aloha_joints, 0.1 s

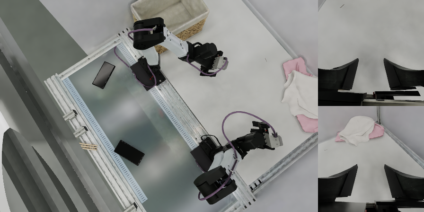R joints 1 48 1 35 18 15, 274 -343 91, 92 -32 -21, -36 -92 -16, 80. L joints -35 79 30 14 9 18, 280 89 65, 56 -59 -58, -79 -59 -15, 80. Camera -190 -40 1043, 9 13 -99, 81 -58 0
[-0.612, 1.386, 0.526, 0.243, 0.160, 0.311, 1.00, 0.020, 0.843, 0.017, 0.605, 0.322, 0.265, 1.00]

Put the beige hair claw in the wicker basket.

[-0.717, 1.363, 0.584, 0.123, 0.220, 0.306, 1.00, 0.020, 0.843, 0.017, 0.605, 0.322, 0.265, 1.00]
